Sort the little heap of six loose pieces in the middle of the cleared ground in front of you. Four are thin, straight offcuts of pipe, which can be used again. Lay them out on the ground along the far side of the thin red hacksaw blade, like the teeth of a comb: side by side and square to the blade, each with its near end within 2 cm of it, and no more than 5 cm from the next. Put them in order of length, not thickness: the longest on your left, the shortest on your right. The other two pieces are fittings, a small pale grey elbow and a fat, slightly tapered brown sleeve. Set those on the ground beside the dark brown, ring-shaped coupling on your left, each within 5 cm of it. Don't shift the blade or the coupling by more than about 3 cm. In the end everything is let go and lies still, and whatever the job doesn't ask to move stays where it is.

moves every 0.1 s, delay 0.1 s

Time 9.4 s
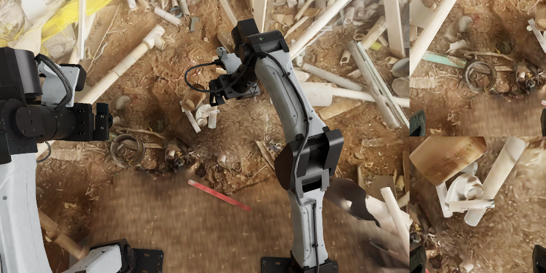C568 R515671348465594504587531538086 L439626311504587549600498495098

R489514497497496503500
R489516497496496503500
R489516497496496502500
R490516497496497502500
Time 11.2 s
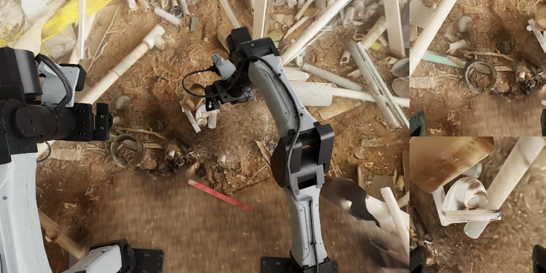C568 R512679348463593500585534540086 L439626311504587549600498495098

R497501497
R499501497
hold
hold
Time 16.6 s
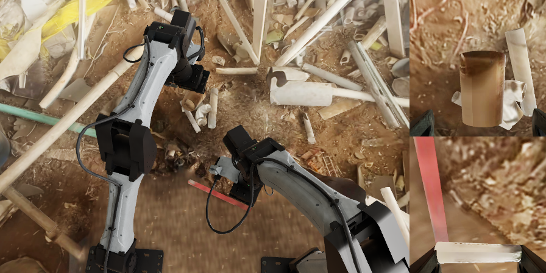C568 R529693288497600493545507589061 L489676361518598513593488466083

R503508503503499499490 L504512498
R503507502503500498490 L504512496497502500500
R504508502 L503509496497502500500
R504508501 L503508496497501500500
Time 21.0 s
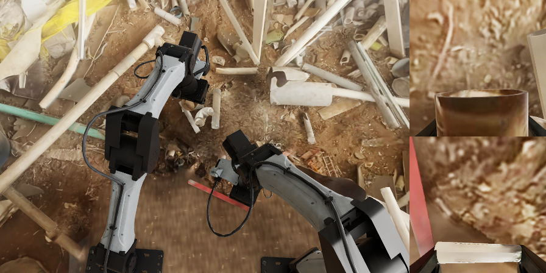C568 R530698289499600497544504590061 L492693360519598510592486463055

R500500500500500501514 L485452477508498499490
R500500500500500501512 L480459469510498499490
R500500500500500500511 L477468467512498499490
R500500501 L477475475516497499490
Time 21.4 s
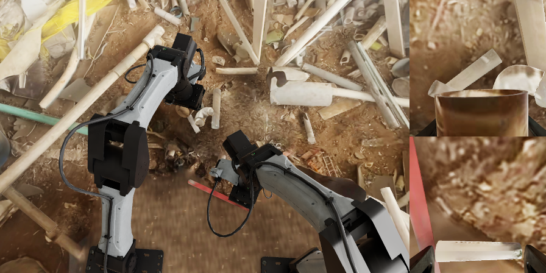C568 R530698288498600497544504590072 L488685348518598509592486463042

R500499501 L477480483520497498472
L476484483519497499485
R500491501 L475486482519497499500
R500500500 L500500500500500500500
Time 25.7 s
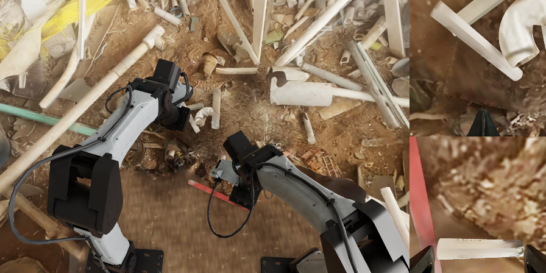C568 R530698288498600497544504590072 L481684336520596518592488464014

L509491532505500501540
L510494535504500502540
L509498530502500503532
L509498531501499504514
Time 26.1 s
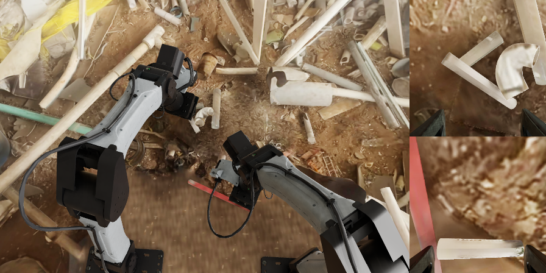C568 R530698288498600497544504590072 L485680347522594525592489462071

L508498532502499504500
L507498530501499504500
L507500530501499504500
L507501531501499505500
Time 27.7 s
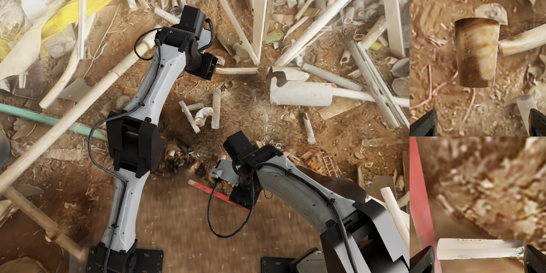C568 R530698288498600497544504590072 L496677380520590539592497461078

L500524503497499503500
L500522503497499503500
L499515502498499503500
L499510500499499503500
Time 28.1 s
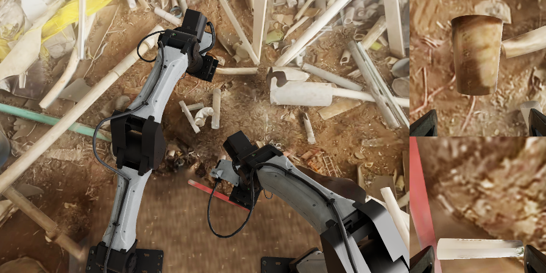C568 R530698288498600497544504590072 L497682381519591538592497461078

L498508499499499503500
L498508499499499503500
L498508499499499502500
L498508499498499502500
L498508499
L498508499
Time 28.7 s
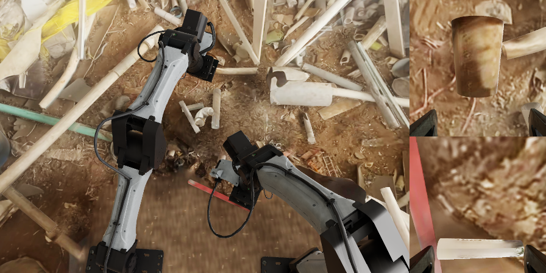C568 R530698288498600497544504590072 L497682381519591538592497461078

L498510498498499502500
L498511498498499503500
L498511498498499503500
L498511498498499502500
L498511498498499502500
L498511498498499502500
L498511498498499503500
L498511498498499503500
L498511498498499502500
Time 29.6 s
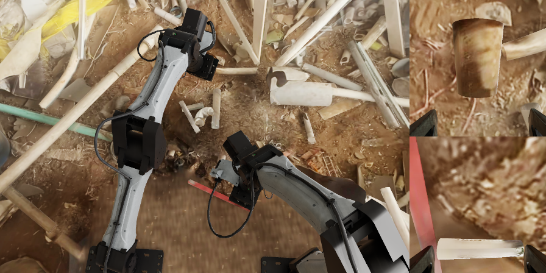C568 R530698288498600497544504590072 L497681381519590538592497461078

L498511498498499502500
L499511498498499502500
L499509498
L499509498
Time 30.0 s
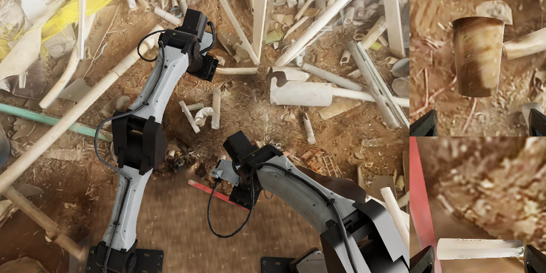C568 R530698288498600497544504590072 L497682381518591538592498461078

L499509498
L499509498
L499508499
L499507499
L499507500
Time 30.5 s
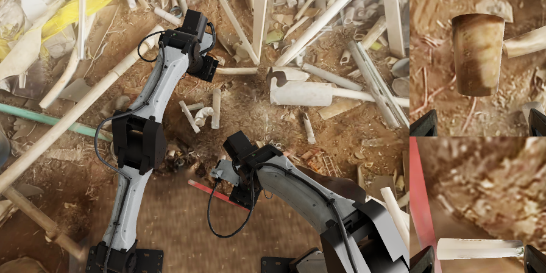C568 R530698288498600497544504590072 L496682381518591537592498461078

L499507500
L499507500
L499507500
L499507500
L499507499
L500506499
L499506499
L500504500
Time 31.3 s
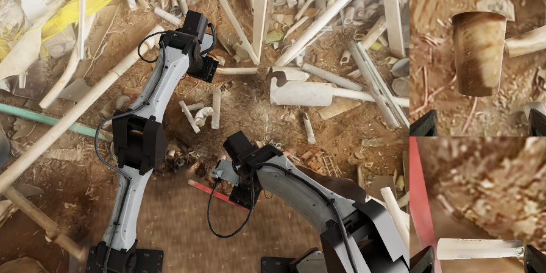C568 R530698288498600497544504590072 L496683381517591537592498461078

L500504500
L500504500
L500504500
L500504500
L500504500
L500503500
hold
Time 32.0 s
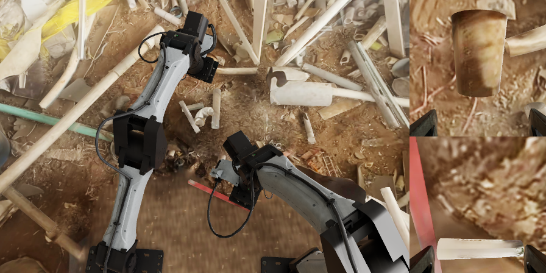C568 R530698288498600497544504590072 L496684381517591537592499461078

hold
hold
L500506504501500499500
L500513508502501499500
L501519511503501498500
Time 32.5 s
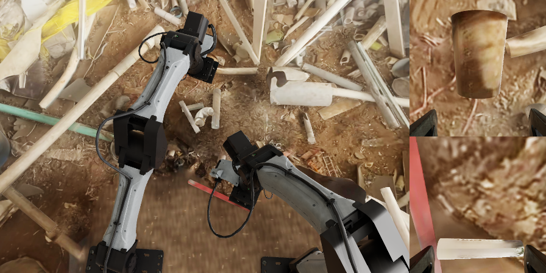C568 R530698288498600497544504590072 L496685381517591537592499461078

L502521513505501498500
L504520515506501498500
L505518517508501497500
L505511518509501497500
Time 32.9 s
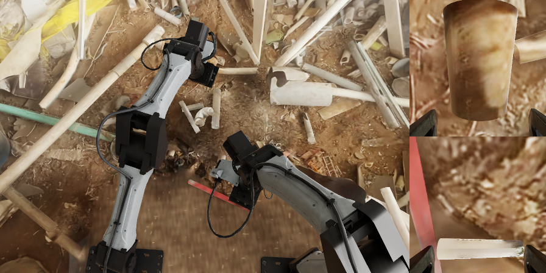C568 R530698288498600497544504590072 L497693384518590540592499461078

L504509516509501497500
L503504515508501497500
L503501513508501497500
L503499512507501497500
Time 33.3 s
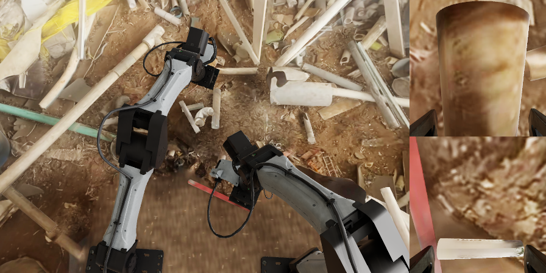C568 R530698288498600497544504590072 L498698386519588544592499461078

L502501510506501498500
L502498508505501498500
L500498505503501499500
L500497503502501499460
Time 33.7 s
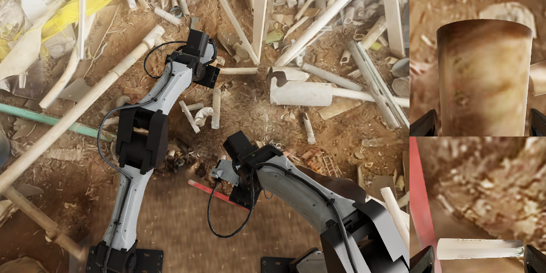C568 R530698288498600497544504590072 L499699389520585548592500461078

L499497502501501499460
L499497501501501499460
L499497501501501500460
R500492500 L499485501501501500460
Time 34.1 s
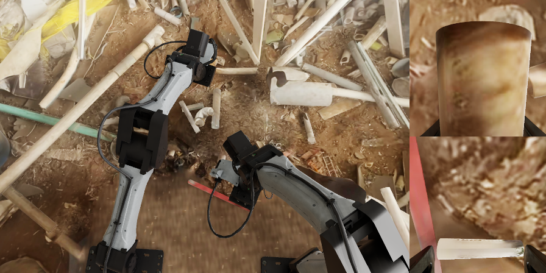C568 R530698288498600497544504590072 L499699389521585549592500461050

R500483500 L499472501501501500460
R500468501 L494454489
R500455501 L489439478
R499456506501503501500 L483444465
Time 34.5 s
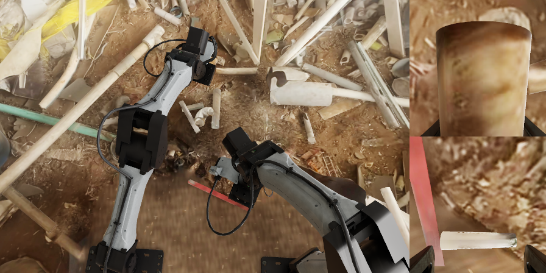C568 R529693289499600497544504590072 L499696387520586547592500461050

R500462508500506501500 L481445461504500498490
R500472509499508500500 L482453464507500498490
R502482506498508499500 L487464478508500497490
R500488510498510500477 L486473481508500497490
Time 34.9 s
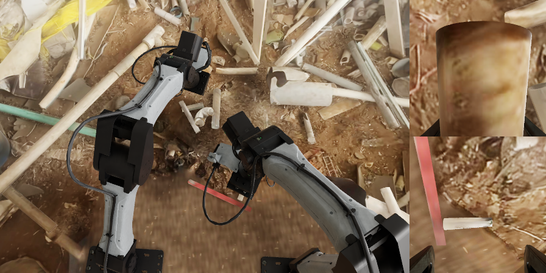C568 R527681294496600500548501588072 L493687372519588543592499461050

R499493515498513501477 L484476479508499497490
R496492523499516502487 L479477470507499498490
R495493519500514502500 L483471480508499497490
R494495520500514502500 L484469483510499497490
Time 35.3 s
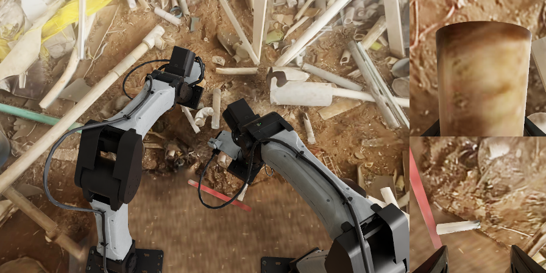C568 R527678300496600500557502582050 L488688360518589542593499462050

R494497520500515503500 L484472480510500497490
R493497526500517503500 L481478470507500498490
R495498522500514503500 L484478478507500498490
R493498522501514503500 L485477480508500498490
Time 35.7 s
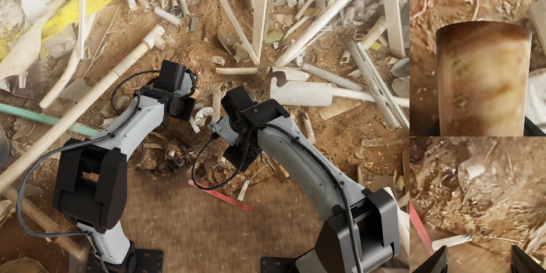C568 R525677307495600502568502573050 L483686350518588544593499463050

R493499523501515504500 L484480476508500498490
R492499528501517504500 L481483468506500498490
R494500524501514504500 L484481476506500498490
R493500524500514504500 L485481478507500498490
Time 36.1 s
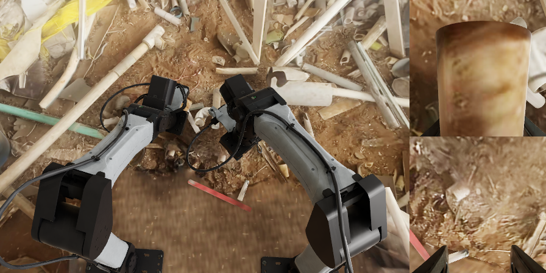C568 R523677316493600504579503562050 L477685338517588545594500465050

R492499525500515504500 L485483474507501498490
R491499530501517505500 L482487466505501498490
R494500523501514504500 L486486474505501498490
R494500522500515504500 L487486475505501498490
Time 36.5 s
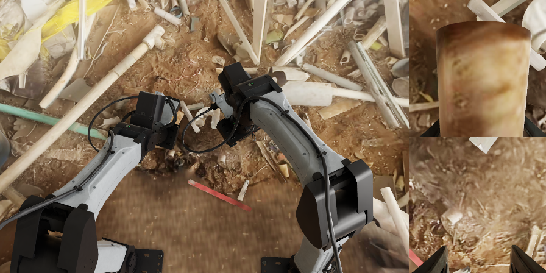C568 R521677323491599505585505552050 L472684329517587547594500466050

R493500525500515504500 L486490470504501498490
R491500531501517505500 L482493461503501498490
R494501524500514504500 L486491469503501498490
R495501522499515504500 L487492469503502499490
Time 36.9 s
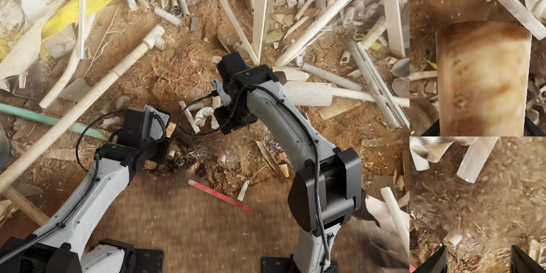C568 R519677331489599508591507540050 L467683320517585549595500467050

R494500524499515504500 L487494467
R493501529500517505500 L483497458501501499490
R495502522499514504500 L486496466
R495504521499514504500 L487499466
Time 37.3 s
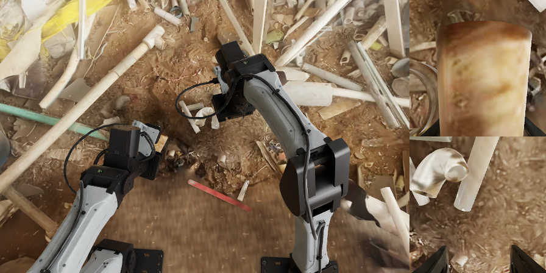C568 R517677339486599510596510527050 L462682309516584551595501468050

R494504523499515504500 L487504463
R492504529499517505500 L485507456
R495504523499514504500 L489504464
R496509522498515504500 L492511468499503499490
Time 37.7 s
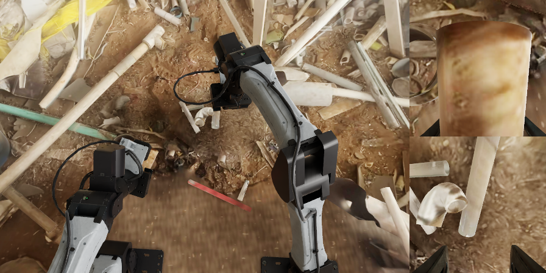C568 R515678347484598512598514514050 L456683299515584552595501470050

R496511520498515504500 L494519472499503499490
R494512523499515505500 L494524471498503499490
R496512518498513504500 L497517478500503499490
R498512512499510503500 L501512489502504498490
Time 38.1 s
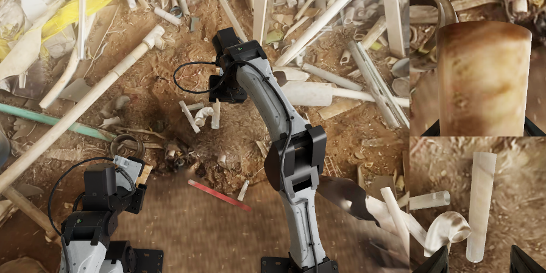C568 R513681353483598514598517500050 L453688290514585551596501472050

R499512507499507502500 L503512495502505498490
R499512505500505502500 L503513499502504498490
R498514506500503502500 L503509503504503499490
R498514506501502502500 L503506505505503499490
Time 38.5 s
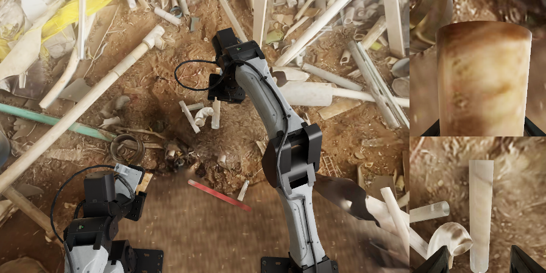C568 R512683354482598513598519494050 L452694287515586549595500470050

R498512507 L503503506505503499490
R499513506 L503503506505503499490
R499510507 L503503505505502499490
R498509507 L503504505504502499490
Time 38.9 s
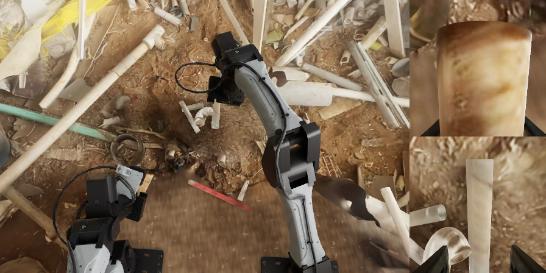C568 R512686355482598513598519493050 L452697287515586549595500470050

R499509506 L503501505504502499490
R499508504 L502498506505502499490
R500507504 L502496505505502499490
R500506504 L502497504504502499490
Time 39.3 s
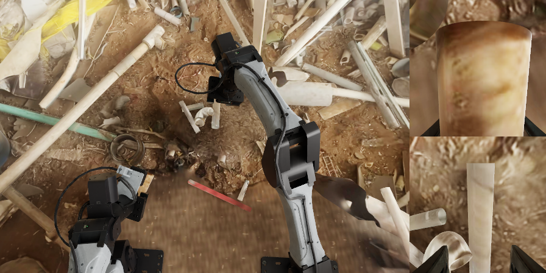C568 R512687355482597514598519493050 L452698287515586549595500470050

R500505504 L503496504504502498490
R500505504 L503496504504502499490
R500505503 L503496503504502499490
R500505503 L503496503504502499490
R500506503 L502496503504502499490
R500505504 L502497503504502499490
R500505504 L503497503503502499490
R500504504 L503497503503502499490
R500504504 L503496503504502499490
R500504504 L502496503504502499490
R500504504 L502496503504502499490
R500504504 L502496503504502499490
R500504504 L503496503504502499490
R500504504 L503496503504502499490
R500504504 L503497503503502499490
R500504504 L502497503503502499490
R500504504 L502497503503502499490
R500504503 L502497503503502499490
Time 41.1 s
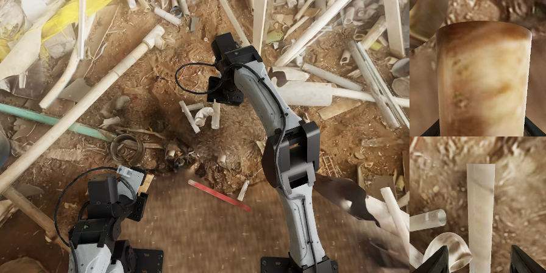C568 R512687355481597514598520493050 L452698287516585550595500470050

R500505502 L503496503503502499490
R500504501 L503496503504502499490
R500503501 L503497503503502499490
R500503500 L503497503503502499490
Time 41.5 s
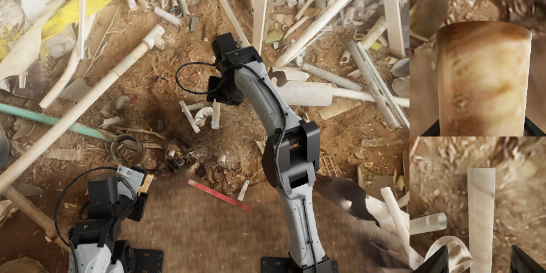C568 R512688356481597515598520493050 L452698287516585550595500470050

R501503500 L503497503503502499490
R501503500 L502497502503502498490
R501503500 L502497502503502498490
R501503500 L503497502503502499490
R500502500 L503498502502501499490
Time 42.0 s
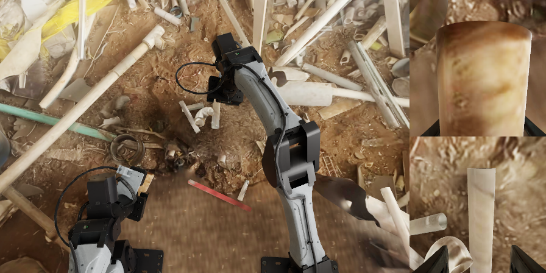C568 R512688356481597515598520493050 L452698288516585550595500469050

R500502500 L502498502
R500510503500501500500 L501498502502501499516
R500517506502501501500 L502498502502501499516
R499522506 L502497502502501499515
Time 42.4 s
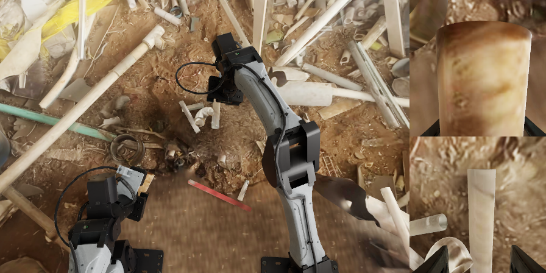C568 R512689356481597515598521492050 L452698288516585551595500469057

R498522506503500501500 L502496502
R496513509504500501500 L502486501
R495509509505500502500 L502475501
R496506508504500501500 L502461505
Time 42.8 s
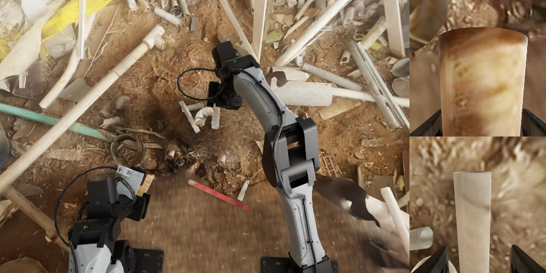C568 R512695357481597516597521492050 L452697288516585551595500469064

R496507505503500501500 L502452507502501500500
R496504504 L503456505
R497504503 L504467512494503503500
R497503501 L504476520490503506500
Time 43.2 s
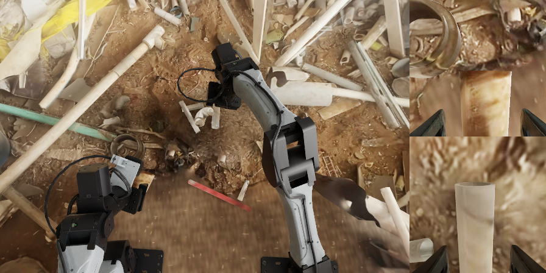C568 R511697358480596518597522492050 L453683292517583554594502467064

R497502501 L503481526489503508500
R497503501 L501484533491502509500
R498503501 L500485536493501510500
R498503501 L500486537494502510500
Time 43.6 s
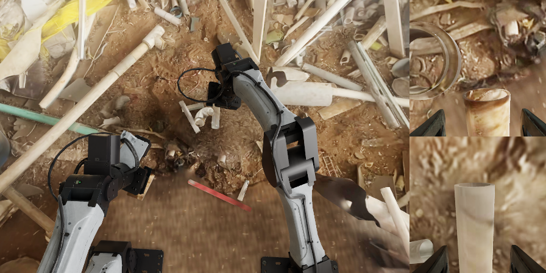C568 R511697358480596518597522492050 L455679301513590541592504461064

R498503501501500500460 L501487538493503510500
R498503501501500500460 L500487538492503511500
R498502501501499500469 L500488535491504511500
R499502500501499499477 L500489534491505511500
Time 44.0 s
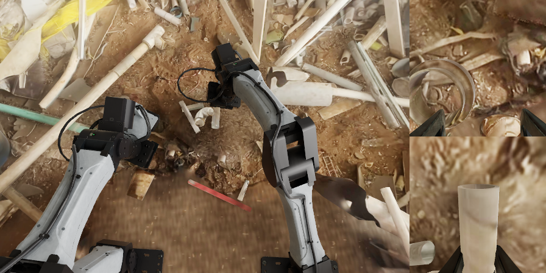C568 R511698359479596519597523492024 L457676316507594533590509457064

R499501500501500499477 L500489532489505511500
R499501500501500499477 L500490530489506510500
R500490500 L500490530487507511500
R500479500 L499491527484508512500
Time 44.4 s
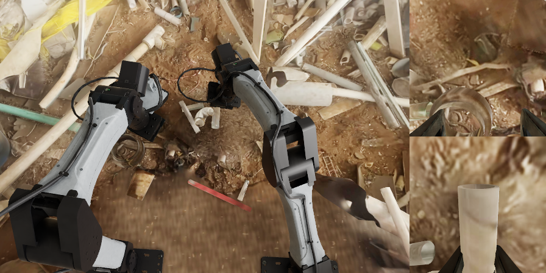C568 R511698359479596519597523492024 L459674331499597525587513452064

R500479500 L498492515486506510500
R499468493 L497495502487506509500
R499461485501501498490 L495495490487505508500
R499453479500502498490 L496494493488505508500
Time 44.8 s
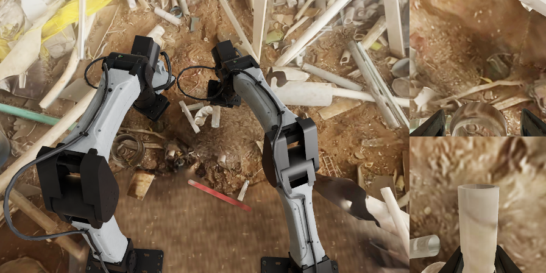C568 R511695358479596517597522491024 L460673340493598516583515446064

R498451469501505496490 L496495495491504506500
R496455460502508495490 L496497491493502504500
R496464452501510493490 L495497488495501503500
R497473467502508495490 L496496490496501502500
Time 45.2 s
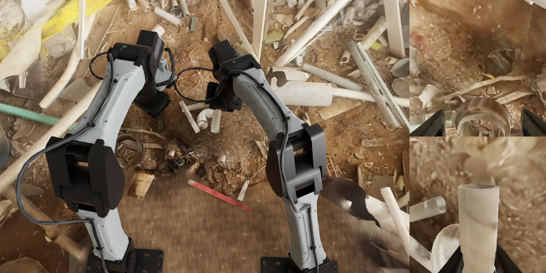C568 R510687348484597515597519486024 L460672341489599511581515443064

R499479471502510495490 L497496492497501502500
R501484468502512493490 L497496492497501502500
R502485459502513492490 L497496493497501502500
R500481472504510494490 L497496493497501502500
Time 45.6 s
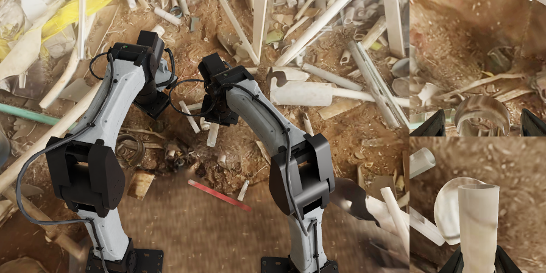C568 R510686336491599512597511477024 L460672341489599510581515443064

R498481473506510495490 L497496493498501502500
R500486472506512494490 L497495493
R503492461504513492490 L497495494
R501489473505510495490 L498496494
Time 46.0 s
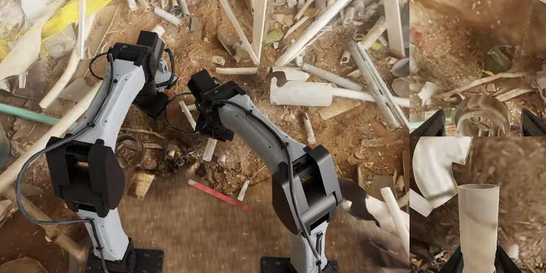C568 R508686323501599511594503467024 L460672341488599510581515443064

R500495479506509496490 L498495494
R501501485506510496490 L498496494
R503506484506509495490 L498496494
R501502488506507496490 L498495494
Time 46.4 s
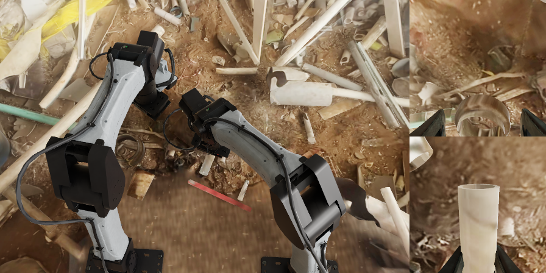C568 R508689316506599511592499461024 L460672341488599510581515443064

R499500495507504498490 L498495494
R500498502507503500490 L498496494
R501498505507502500490 L498495494
R501498504506501500490 L498496494
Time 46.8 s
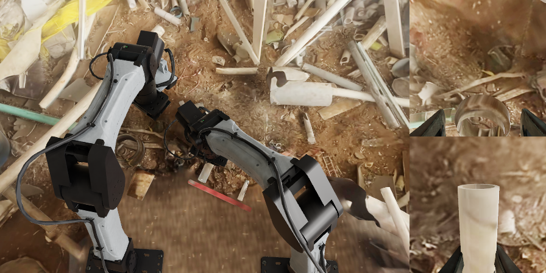C568 R508694312509599511590497457024 L460672341488599510581515443064

R501497504505500500490 L498496494
R501497503505500500490 L498496494
R502498503504500499490 L498496494
R502499502504500499490 L498495494
